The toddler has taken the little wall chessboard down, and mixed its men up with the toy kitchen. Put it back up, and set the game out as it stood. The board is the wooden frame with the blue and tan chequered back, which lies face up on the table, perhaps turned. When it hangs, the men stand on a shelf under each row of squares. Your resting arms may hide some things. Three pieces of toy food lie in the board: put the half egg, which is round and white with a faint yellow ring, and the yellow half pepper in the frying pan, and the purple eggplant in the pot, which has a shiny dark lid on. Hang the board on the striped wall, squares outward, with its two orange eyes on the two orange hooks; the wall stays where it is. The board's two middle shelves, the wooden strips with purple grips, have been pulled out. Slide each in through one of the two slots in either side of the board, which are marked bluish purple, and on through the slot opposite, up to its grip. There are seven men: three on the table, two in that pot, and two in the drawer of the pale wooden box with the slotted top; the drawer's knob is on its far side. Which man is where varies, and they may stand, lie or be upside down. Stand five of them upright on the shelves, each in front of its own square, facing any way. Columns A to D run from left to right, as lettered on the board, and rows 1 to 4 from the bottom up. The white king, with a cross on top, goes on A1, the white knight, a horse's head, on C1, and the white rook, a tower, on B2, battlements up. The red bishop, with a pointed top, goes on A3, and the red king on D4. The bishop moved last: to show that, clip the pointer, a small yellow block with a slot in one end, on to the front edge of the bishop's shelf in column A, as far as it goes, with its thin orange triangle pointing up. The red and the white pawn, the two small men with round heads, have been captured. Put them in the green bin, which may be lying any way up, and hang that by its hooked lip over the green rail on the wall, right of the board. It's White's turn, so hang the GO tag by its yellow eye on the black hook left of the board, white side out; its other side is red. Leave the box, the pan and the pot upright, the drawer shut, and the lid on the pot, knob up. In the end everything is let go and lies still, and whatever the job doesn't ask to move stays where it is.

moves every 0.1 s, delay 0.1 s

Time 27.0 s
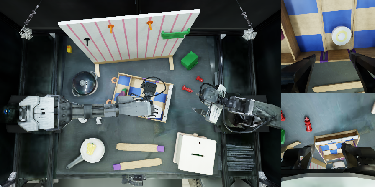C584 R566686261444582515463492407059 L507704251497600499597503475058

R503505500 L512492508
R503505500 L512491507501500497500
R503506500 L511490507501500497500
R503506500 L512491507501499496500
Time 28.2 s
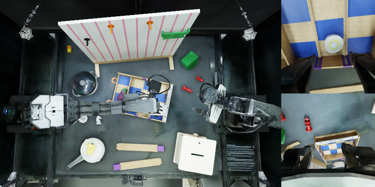C584 R566686261444582515463492407059 L511705253497600499597503474058

R503506500 L504489504501499497500
R503506500 L503489504
R502505500 L503489503
R503506499 L504489504500499497500
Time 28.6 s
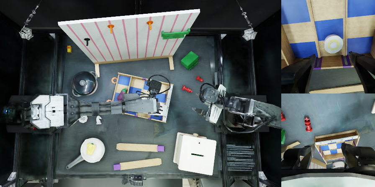C584 R566686261444582515463492407059 L511705253497600499597503474058

R502505500 L504489504500499497500
R502504500 L504489504501499497500
R501504500 L504489504501499497500
R502504500 L504489504501499497500
R501503500 L504489504501499497500
R501503500 L504489504501499497500
R502504500 L504489504500499497500
R502504499 L504489504500499497500
R501503500 L504489504501499497500
R502504500 L504489505501499497500
R502504499 L505489505501499496500
R502504500 L504497505501499496500
R501503500 L503505505501499497500
R501504500 L501504505
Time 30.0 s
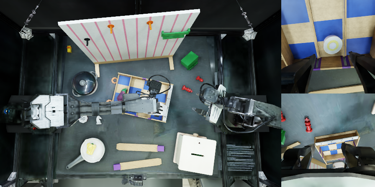C584 R566687261444582515463492407059 L512706253498600499597502474058

R502504500 L501505505
R501503500 L501505505
R501503500 L501506505
R501503500 L501502505
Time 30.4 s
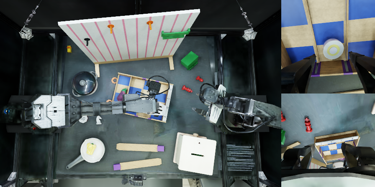C584 R566687261444582515463492407059 L512711253498600499597502474058

R501503500 L501500505
R502504499 L501500505
R502503500 L501501505
R502503500 L501501505
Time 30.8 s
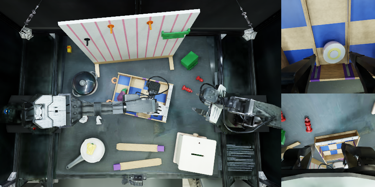C584 R566687261444582515463492407059 L511713253498600499597502474058

R502504499 L502501505
R501504500 L502499504
R501504500 L502497504
R501503500 L501495505
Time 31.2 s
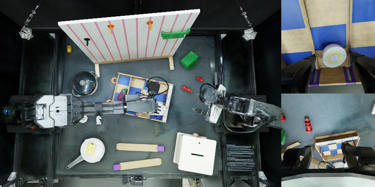C584 R566687261444582515463492407059 L511715253498600499597502474058

R502503500 L501494505
R502503500 L502494505
R501503500 L502492505
R501504500 L501494505
R502504500 L502493505
R501503500 L503492504
R502503500 L502492505
R502503500 L502492504
R502503500 L502492505
R501504500 L502492504
R501504500 L502492505
R501503500 L503492507
R502503500 L503492508
R502503500 L503492508500499498460
R502503500 L503492508500499498460
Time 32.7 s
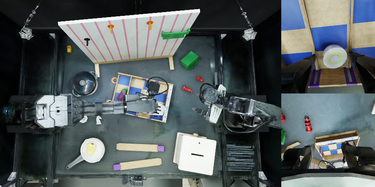C584 R566687261444582515463492407059 L511716253498600499596502474045

R501503500 L504492507501499497460
R501504500 L504491505501499497467
R501503500 L504492504501499498467
R501503500 L503492504500499498467
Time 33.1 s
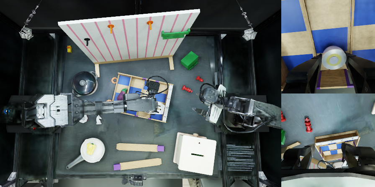C584 R566687261444582515463492407059 L511716254497600499597502474034

R501503500 L503491504
R501503500 L504492504
R502504500 L504491504
R502504500 L503491504
R501503500 L504491504
R501503500 L504491504
R502503500 L504491504
R502503500 L504491505
R501503500 L504491504
R501504500 L503491504
R501503500 L504491504
R502503500 L504491504
R501503500 L504491504
R501503500 L504478504
R502504500 L503464504
R501503499 L500454498501502497490
R502503499 L498447492501504496490
R501503500 L491455481501508495490
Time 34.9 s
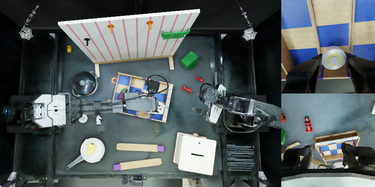C584 R566687261444582515463492407059 L509708254495600499596504473034

R501504500 L485466470501512496490
R502504499 L480475464500514497490
R502504499 L477481463500515497490
R501503500 L475483466500514497490
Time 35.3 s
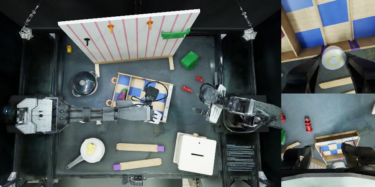C584 R566687261444582515463492407059 L503701244497600500591503459034

R501504500 L474485466500514498490
R501503500 L473486466500514498490
R502503499 L471488467500515498490
R501503500 L471489468500515498490
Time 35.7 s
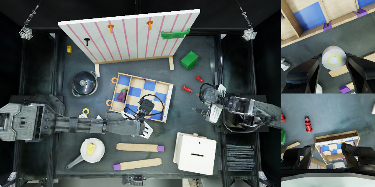C584 R566687261444582515463492407059 L494699232497600500583503444034

R502503500 L470491469500515498490
R501503499 L468493470500515498490
R501503500 L469493472500515498490
R501503500 L468496474500515498490
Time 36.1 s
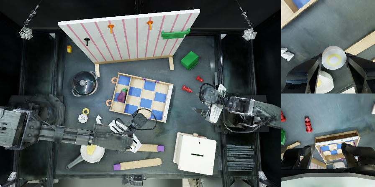C584 R566687261445582515463492407059 L483698222497600500571503430034

R501503500 L468497475500516498490
R501503500 L470498478500514498490
R501503500 L469500479500515498490
R502503500 L466503480500516499490
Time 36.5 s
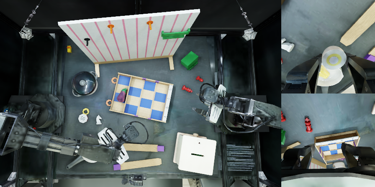C584 R566687261445582515463492407059 L472698214497600501558502418034

R501503499 L470504482500515499490
R501503499 L472504484500514499490
R501503500 L474505488500512499490
R501503500 L477505490500511499490
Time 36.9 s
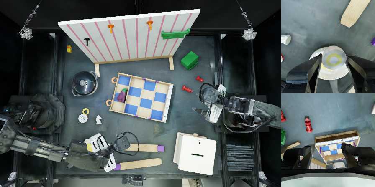C584 R566687261445582515463492407059 L462701209497600501543502410034

R501503500 L481504492500510499490
R501503499 L487502494500507499490
R501503499 L490502496500505499490
R501503500 L491502497500505499490
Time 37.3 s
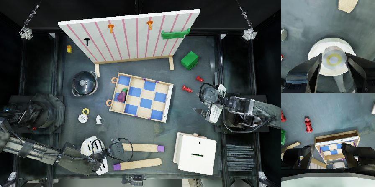C584 R566687261445582515463492407059 L457702206497600501535502406034

R501503500 L491503497500505499490
R501503499 L492502496500505498490
R501503499 L492501497500504499490
R501503500 L492502498500504499490
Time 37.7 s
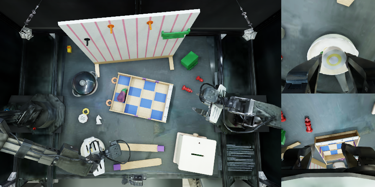C584 R566687261445582515463492407059 L454704205497600502530502405034

R501503500 L493502497500504499490
R501503500 L495501498500503499490
R501503500 L497500498
R501503499 L498498499
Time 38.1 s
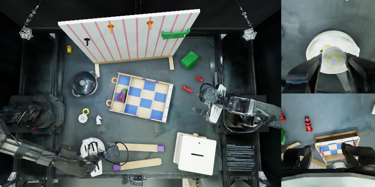C584 R566687261445582515463492407059 L453705205497600502528503404034

R501503499 L499498500
R502504500 L498499499
R501503500
R501502499
R501503499
R501503499
R501503500
R501503500
R501503500
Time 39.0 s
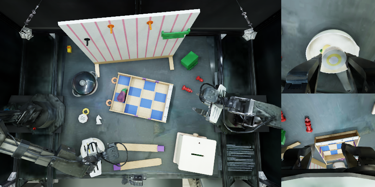C584 R566687261445582515463492407059 L452704205498600502527502404034

R501503500
R502503500
R501503499 L500507501501501500490
R501503499 L499514500502502500490
R501503500 L499513500
R501503500 L499514500
R501503499 L499515500
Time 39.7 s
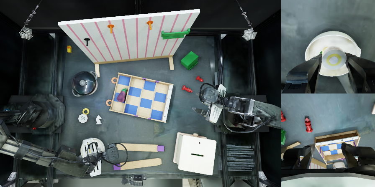C584 R566687261445582515463492407059 L452707205499600503525503403034

R501503500 L500515500
R501503500 L499511501
R501503500 L499509501
R501503499 L499509501
